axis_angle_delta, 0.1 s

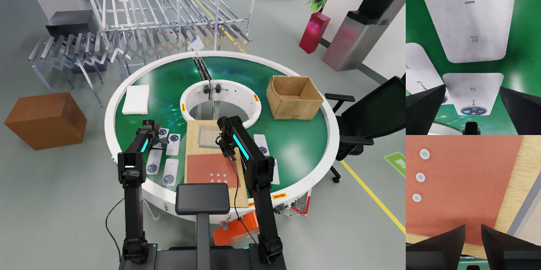R 444 -116 111, 1 0 -100, 96 27 1, 20. L 576 273 35, 47 -6 -88, 14 99 1, 74. Camera -104 27 922, 64 -2 -76, -1 -100 2

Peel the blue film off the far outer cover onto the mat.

right position: 0.0 0.0 0.0; gripper: 2.0
left position: 0.1 -1.0 4.1; rotation: -0.08 -0.41 -0.91 5.7; gripper: 5.8
